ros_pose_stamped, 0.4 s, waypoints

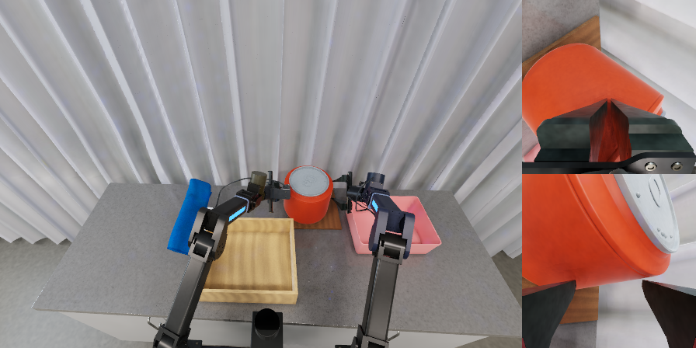R 598 -276 156, 59 63 -50, 64 0 76, 72. L 601 -52 154, 59 -62 -52, 66 0 75, 4. Camera -93 -11 992, 68 4 -73, 3 -100 -3
right_pose: {position: {x: 0.5984, y: -0.2758, z: 0.1557}, orientation: {x: 0.505, y: 0.705, z: 0.493, w: 0.069}}
right_gripper: {position: 0.0723}
left_pose: {position: {x: 0.6006, y: -0.0519, z: 0.1539}, orientation: {x: 0.703, y: 0.516, z: 0.064, w: 0.485}}
left_gripper: {position: 0.0041}

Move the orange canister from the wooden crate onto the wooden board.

right_pose: {position: {x: 0.5898, y: -0.2478, z: 0.1654}, orientation: {x: 0.480, y: 0.708, z: 0.516, w: 0.051}}
right_gripper: {position: 0.0721}
left_pose: {position: {x: 0.5885, y: -0.0768, z: 0.1656}, orientation: {x: 0.706, y: 0.498, z: 0.057, w: 0.501}}
left_gripper: {position: 0.0049}
